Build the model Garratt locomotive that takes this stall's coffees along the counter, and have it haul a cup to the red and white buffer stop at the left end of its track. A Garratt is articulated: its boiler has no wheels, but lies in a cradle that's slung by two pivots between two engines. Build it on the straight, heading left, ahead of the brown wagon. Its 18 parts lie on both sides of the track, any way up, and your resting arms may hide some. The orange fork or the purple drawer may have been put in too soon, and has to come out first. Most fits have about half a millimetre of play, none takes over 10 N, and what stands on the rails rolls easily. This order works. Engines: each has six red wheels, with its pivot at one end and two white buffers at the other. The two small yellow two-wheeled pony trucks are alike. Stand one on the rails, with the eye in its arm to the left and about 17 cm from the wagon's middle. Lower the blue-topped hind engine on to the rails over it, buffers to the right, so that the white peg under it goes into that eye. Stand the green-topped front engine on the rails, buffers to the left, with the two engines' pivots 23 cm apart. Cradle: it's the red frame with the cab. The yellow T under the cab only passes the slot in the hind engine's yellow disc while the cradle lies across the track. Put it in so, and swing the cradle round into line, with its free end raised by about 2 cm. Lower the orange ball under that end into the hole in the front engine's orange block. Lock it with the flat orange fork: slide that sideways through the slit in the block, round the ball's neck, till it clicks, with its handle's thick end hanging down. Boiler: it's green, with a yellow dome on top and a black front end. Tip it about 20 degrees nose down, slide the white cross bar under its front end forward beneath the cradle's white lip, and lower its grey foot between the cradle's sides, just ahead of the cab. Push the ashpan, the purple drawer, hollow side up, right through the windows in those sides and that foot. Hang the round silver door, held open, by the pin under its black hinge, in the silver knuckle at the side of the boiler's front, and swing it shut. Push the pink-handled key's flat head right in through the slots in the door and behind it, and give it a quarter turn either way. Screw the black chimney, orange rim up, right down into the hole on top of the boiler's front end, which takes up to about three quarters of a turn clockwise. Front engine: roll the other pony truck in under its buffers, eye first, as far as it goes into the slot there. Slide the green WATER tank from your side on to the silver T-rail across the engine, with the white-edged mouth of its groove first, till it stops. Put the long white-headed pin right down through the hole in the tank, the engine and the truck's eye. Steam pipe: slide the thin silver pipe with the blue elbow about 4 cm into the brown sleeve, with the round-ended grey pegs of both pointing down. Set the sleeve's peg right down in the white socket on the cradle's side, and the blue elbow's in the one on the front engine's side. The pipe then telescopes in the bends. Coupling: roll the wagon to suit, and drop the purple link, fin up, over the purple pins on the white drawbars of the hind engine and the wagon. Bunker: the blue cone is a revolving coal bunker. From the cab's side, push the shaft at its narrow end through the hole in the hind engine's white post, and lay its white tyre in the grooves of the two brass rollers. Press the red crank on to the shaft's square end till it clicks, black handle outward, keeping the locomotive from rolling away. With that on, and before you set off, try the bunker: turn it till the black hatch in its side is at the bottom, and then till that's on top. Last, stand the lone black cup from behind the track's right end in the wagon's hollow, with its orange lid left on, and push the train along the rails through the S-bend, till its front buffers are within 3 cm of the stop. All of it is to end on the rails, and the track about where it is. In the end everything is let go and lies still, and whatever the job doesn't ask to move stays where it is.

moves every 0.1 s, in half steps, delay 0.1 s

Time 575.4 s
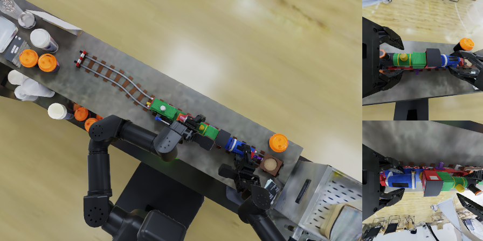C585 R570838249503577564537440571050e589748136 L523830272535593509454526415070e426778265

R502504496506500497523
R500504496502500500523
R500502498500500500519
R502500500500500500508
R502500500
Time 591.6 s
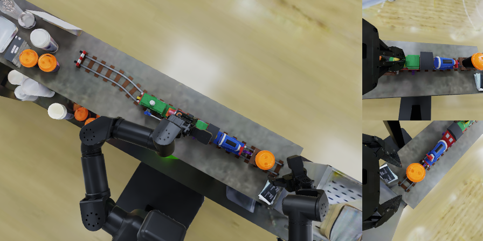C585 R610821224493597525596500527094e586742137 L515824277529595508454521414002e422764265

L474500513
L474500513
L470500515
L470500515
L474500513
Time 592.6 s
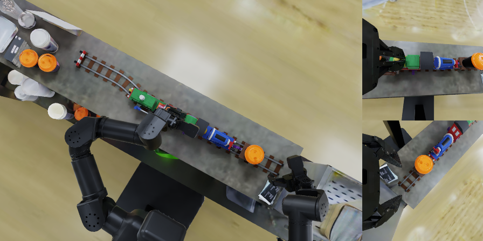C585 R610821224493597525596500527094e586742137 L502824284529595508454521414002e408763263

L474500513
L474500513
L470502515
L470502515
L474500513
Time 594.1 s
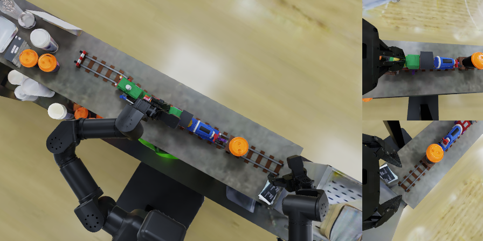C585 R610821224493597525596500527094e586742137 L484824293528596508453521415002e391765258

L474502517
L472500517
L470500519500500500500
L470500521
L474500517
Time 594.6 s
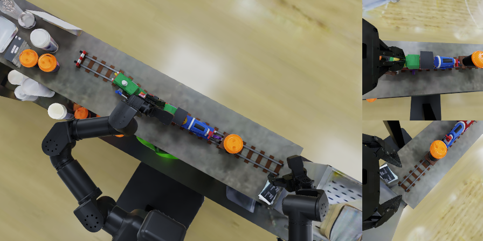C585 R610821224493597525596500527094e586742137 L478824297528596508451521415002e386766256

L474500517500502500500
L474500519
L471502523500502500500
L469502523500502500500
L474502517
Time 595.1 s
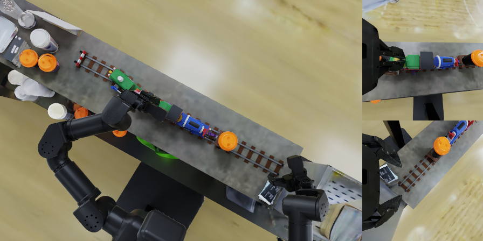C585 R610821224493597525596500527094e586742137 L473824301529596507449522417002e382767254

L474502517500502500500
L474500517500504500500
L472502521500504500500
L469502523500504500500e489516493
L474504517
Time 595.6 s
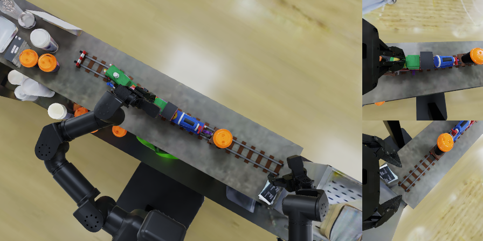C585 R610821224493597525596500527094e586742137 L466824305529595506445522420002e379768252

L474504517498500500500
L474504515498502502500
L470502521500502500500
L470502521500502500500
L472504517
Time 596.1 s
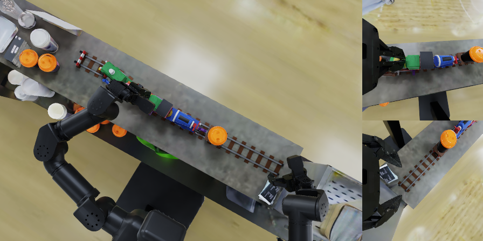C585 R610821224493597525596500527094e586742137 L461824309530595505443522421002e377770250

L472504517500502502500
L470504517
L468504521500500500500
L468504521498500500500
L472504515498502502500
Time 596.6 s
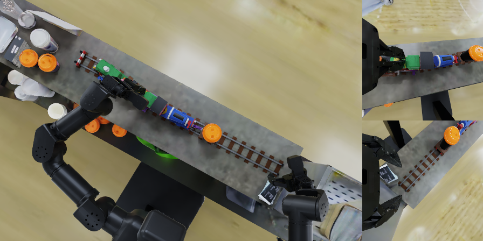C585 R610821224493597525596500527094e586742137 L456824313530595505441522423002e376770249

L474504515
L474504513
L474504513
L475504511
L479506510500500500500
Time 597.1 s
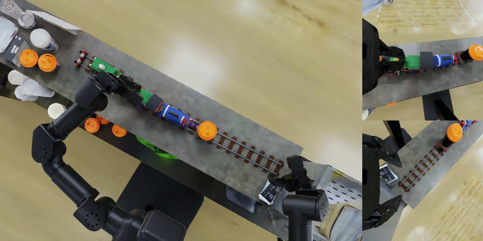C585 R610821224493597525596500527094e586742137 L451824316529596504440522423002e375770249

L479506510
L481504510
L481504508
L483504506
L483504506
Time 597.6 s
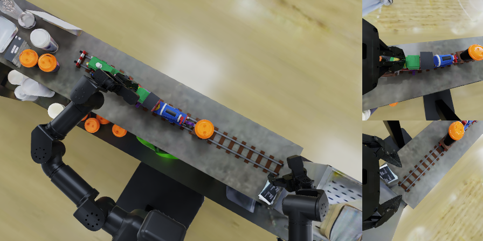C585 R610821224493597525596500527094e586742137 L448824318530595504439522424002e374771248

L485504506
L487504507
L487504505
L487504505
L488504503
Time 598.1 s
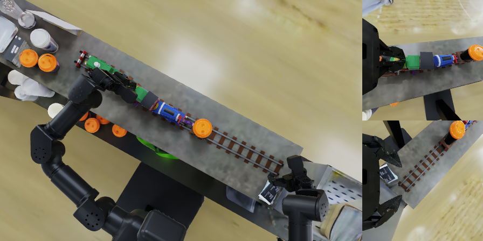C585 R610821224493597525596500527094e586742137 L446824319530595504439522424002e374771248

L488504503
L490504503
L490504503
L490504503
L490504503
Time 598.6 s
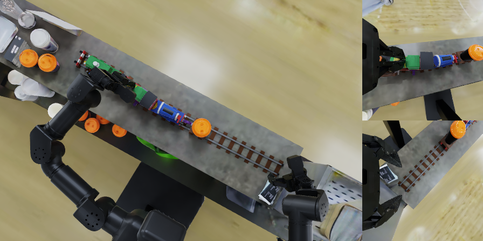C585 R610821224493597525596500527094e586742137 L445824319530595504439522424002e374771248

L490504503
L487504505
L487504505
L488504503
L490504503
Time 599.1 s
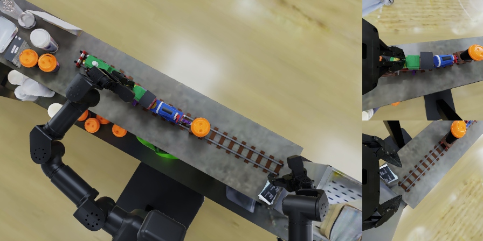C585 R610821224493597525596500527094e586742137 L444824320530595504439522424002e374771248

L490504503
L492504503
L494504501
L494504499
L494504499
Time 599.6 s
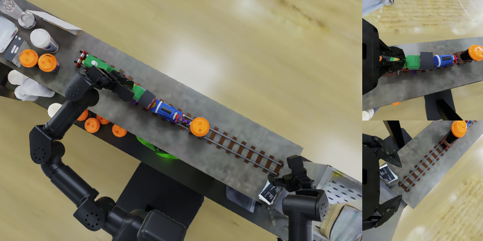C585 R610821224493597525596500527094e586742137 L443824320530595504440522423002e374771248

L494504499
L494504499
L494504499
L496504500
L496504500
hold
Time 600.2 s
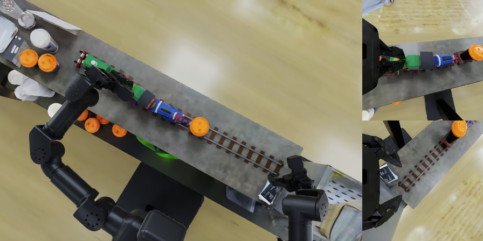C585 R610821224493597525596500527094e586742137 L442824320530595504440522423002e374771248

hold
hold
hold
hold
hold
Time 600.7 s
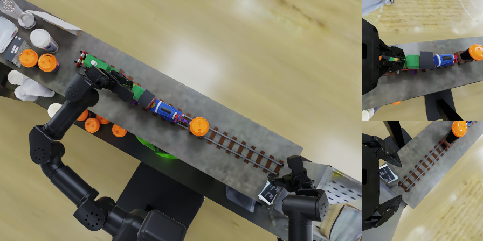C585 R610821224493597525596500527094e586742137 L442824320529595504440522423002e374771248

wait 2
L506490499500502500500
L511480495
L514478498
L512472497500502500507
L508468497500502500507
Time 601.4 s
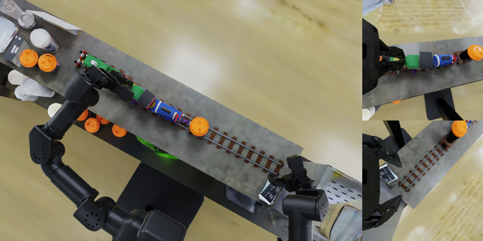C585 R610821224493597525596500527094e586742137 L442822320529596503439520423002e374770248

L508462499502500498506
L508464499
L508464497
L508464497
L508472497
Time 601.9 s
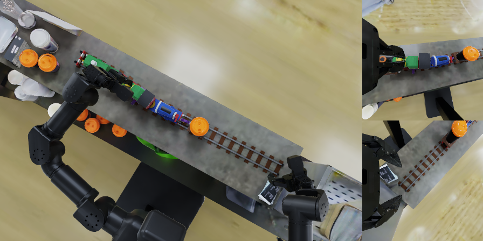C585 R610821224493597525596500527094e586742137 L442815319528596503439520423007e374769248

L507472495500502498540
L503470490500502500540
L501466490502502498536
L501466490502502498518
L497466488502500498507
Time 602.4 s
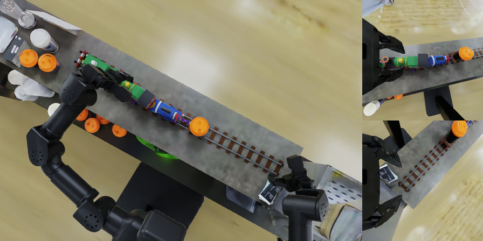C585 R610821224493597525596500527094e586742137 L442809317528596503439520424047e374768248

L497466488
L499470490
L499470492500500500540
L497468488500502500540
L499466488502502498536
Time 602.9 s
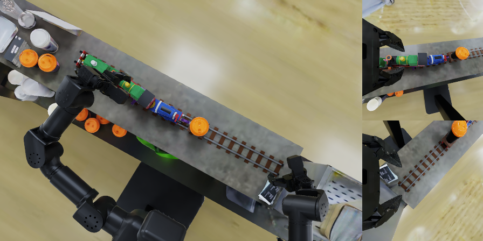C585 R610821224493597525596500527094e586742137 L440803314528596502439520423067e373767247

L499466488502502498519
L497468488502500498507
L497468488
L497470490
L501480494
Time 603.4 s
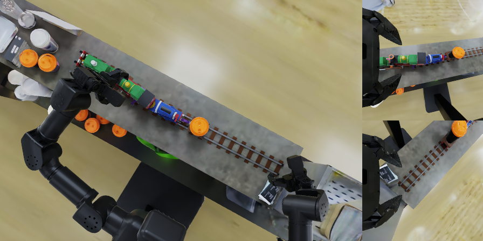C585 R610821224493597525596500527094e586742137 L438796311528596503439520423095e372766246

L502490498
L504496498
L504496498
L504496498
L502496498
L502496498
L502496500
L504496500
L504496500
L504496500
L504496500
L502496500
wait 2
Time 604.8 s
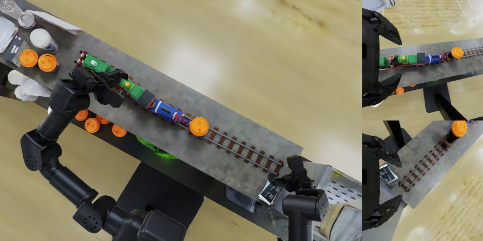C585 R610821224493597525596500527094e586742137 L438795311529596503439521424095e372766246

hold
hold
hold
hold
hold
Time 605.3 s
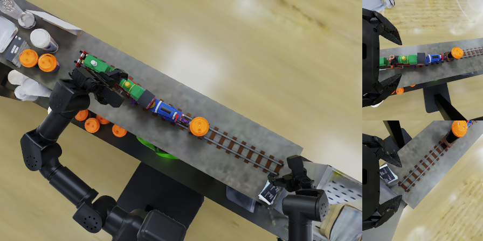C585 R610821224493597525596500527094e586742137 L438794311529596504439521424095e372766246

hold
hold
hold
hold
hold
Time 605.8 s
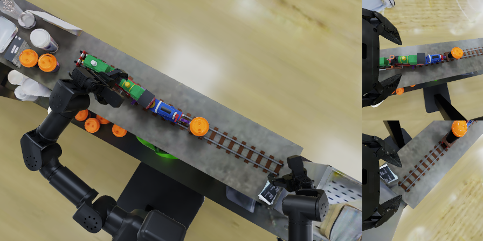C585 R610821224493597525596500527094e586742137 L438794311529596504439521424095e372766246

done
